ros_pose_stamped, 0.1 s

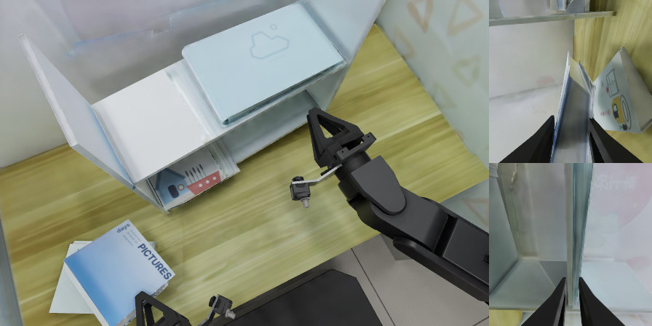R 478 -154 240, 100 10 -1, 1 1 100, 13. L 340 217 133, 93 28 -26, -27 1 -96, 34. Camera 310 53 704, 30 -14 -94, -43 -90 0
right_pose: {position: {x: 0.4782, y: -0.1539, z: 0.2399}, orientation: {x: 0.474, y: 0.527, z: 0.520, w: 0.476}}
right_gripper: {position: 0.0130}
left_pose: {position: {x: 0.3400, y: 0.2167, z: 0.1329}, orientation: {x: -0.615, y: 0.501, z: -0.341, w: 0.505}}
left_gripper: {position: 0.0345}

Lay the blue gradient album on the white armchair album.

right_pose: {position: {x: 0.4865, y: -0.1352, z: 0.2504}, orientation: {x: 0.468, y: 0.526, z: 0.526, w: 0.478}}
right_gripper: {position: 0.0136}
left_pose: {position: {x: 0.3567, y: 0.2464, z: 0.1126}, orientation: {x: -0.621, y: 0.508, z: -0.312, w: 0.509}}
left_gripper: {position: 0.0000}
